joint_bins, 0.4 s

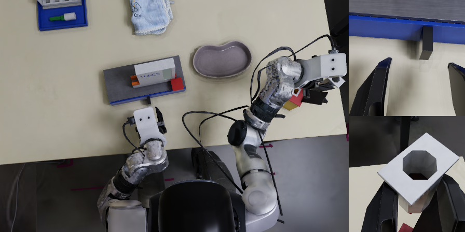R joints -64 -7 -43 11 2 46 -83, 290 -374 162, -12 -89 -44, -99 12 2, 26. L joints -10 23 -29 -41 -63 46 80, 266 94 47, 81 11 -58, 13 -99 0, 43. Camera 114 31 921, 15 -1 -99, -7 -100 0

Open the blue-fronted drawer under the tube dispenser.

128 128 128 127 128 129 128 0 128 128 128 128 128 128 128 136
